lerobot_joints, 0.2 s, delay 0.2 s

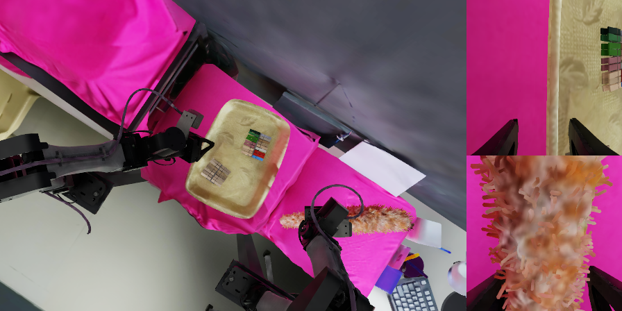R joints -6 109 33 -3 13 49, 261 -378 202, 15 -25 -96, -84 -55 1, 58. L joints -42 98 34 20 3 -57, 283 41 307, 49 -52 -69, 5 -78 62, 35. Camera 264 -54 1208, 3 1 -100, 53 -85 1
{"right_j1.pos": -6.1, "right_j2.pos": 109.0, "right_j3.pos": 33.0, "right_j4.pos": -3.5, "right_j5.pos": 13.2, "right_j6.pos": 49.2, "right_grip.pos": 65, "left_j1.pos": -42.4, "left_j2.pos": 97.9, "left_j3.pos": 33.7, "left_j4.pos": 20.2, "left_j5.pos": 3.0, "left_j6.pos": -56.6, "left_grip.pos": 39}

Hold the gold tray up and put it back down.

{"right_j1.pos": -5.3, "right_j2.pos": 100.9, "right_j3.pos": 34.3, "right_j4.pos": -13.4, "right_j5.pos": 12.9, "right_j6.pos": 49.8, "right_grip.pos": 66, "left_j1.pos": -42.7, "left_j2.pos": 88.7, "left_j3.pos": 31.5, "left_j4.pos": 12.3, "left_j5.pos": 0.4, "left_j6.pos": -56.3, "left_grip.pos": 40}
